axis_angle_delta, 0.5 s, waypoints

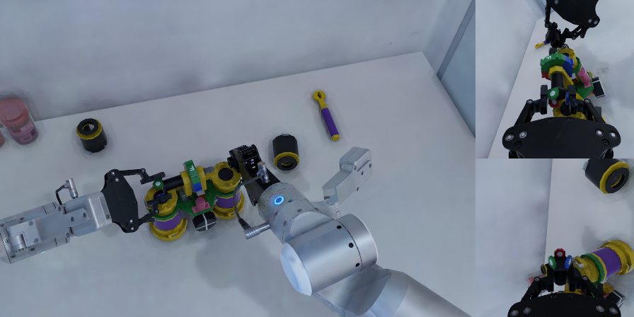R 586 -90 130, 84 18 -52, -50 -14 -86, 17. L 566 37 128, 30 -93 -22, -85 -15 -51, 25. Camera 205 -3 744, 53 -12 -84, -21 -98 0

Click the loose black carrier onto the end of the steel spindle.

right position: -0.2 1.6 -0.2; rotation: 0.54 -0.27 -0.80 2.8; gripper: 0.0
left position: 0.0 0.0 0.0; rotation: -0.43 0.67 0.61 0.1; gripper: 0.0
